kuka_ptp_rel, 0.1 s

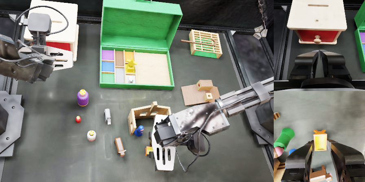R joints 12 31 -3 -1 62 -161, -97 -7 22, 0 0 -100, -99 11 0, 23. L joints 8 -25 61 57 60 -115, 173 297 109, 71 -3 -71, -2 -100 3, 0. Camera -260 191 700, 46 -21 -86, -10 -98 19

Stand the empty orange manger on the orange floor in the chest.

R: PTP_REL {A1 -0.12, A2 -1.20, A3 -0.57, A4 0.26, A5 2.07, A6 -0.01}
R: GRIP(10.9)
L: PTP_REL {A1 4.08, A2 1.41, A3 0.15, A4 2.54, A5 -3.46, A6 0.43}
